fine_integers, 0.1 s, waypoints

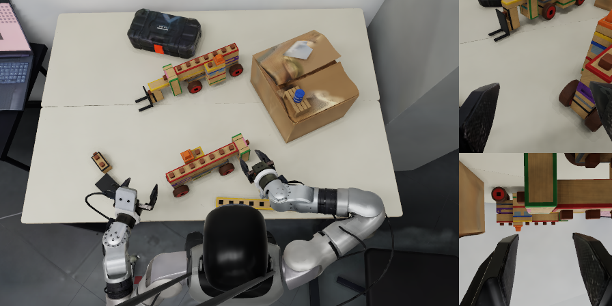R 298 -49 155, 78 38 -50, -43 90 0, 45. L 227 254 145, 91 -23 -35, -26 -96 -4, 75. Camera 14 3 1034, 32 0 -95, -2 -100 -1
29807,-4945,15502,-4676,20528,2719,4534,22704,25406,14506,24653,-3659,17121,7467

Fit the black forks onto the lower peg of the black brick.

29828,-4988,15466,-4753,20550,2785,4644,21671,28037,11646,26061,817,17946,7618
